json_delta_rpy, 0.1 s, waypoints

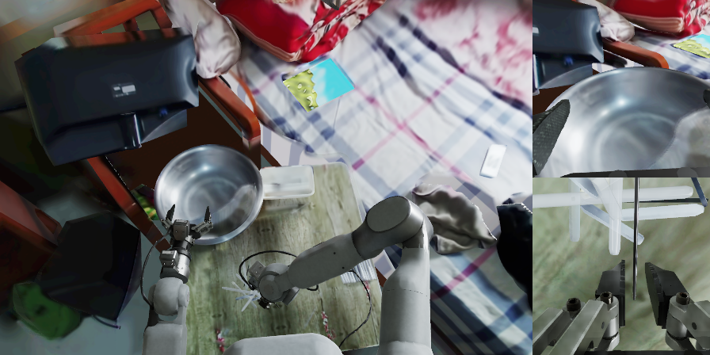R 278 -11 20, 1 0 -100, 73 -68 0, 19. L 540 215 228, 95 -13 -28, -13 -99 3, 100. Camera 75 16 1336, 44 -3 -90, -6 -100 0

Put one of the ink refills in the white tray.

{"right": {"position": {"x": -0.9, "y": 0.1, "z": -5.6}, "rotation": {"roll": 0.0, "pitch": 0.5, "yaw": -0.4}}}
